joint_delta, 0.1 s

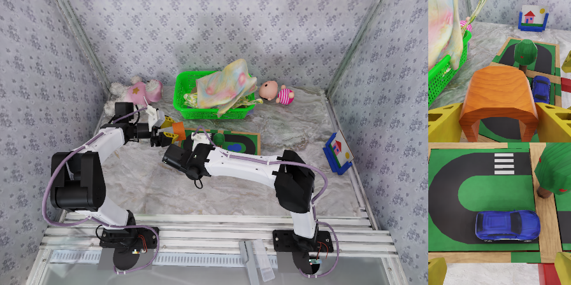R joints 68 112 92 -54 38 65, 258 53 132, 67 -4 -74, -6 -100 1, 84. L joints 0 89 55 -17 69 49, 342 157 186, 26 -92 -28, -96 -27 0, 56. Camera -171 -8 869, 56 2 -83, 3 -100 -1

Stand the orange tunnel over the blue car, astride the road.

R523375443415511536501 L467511508488504515459
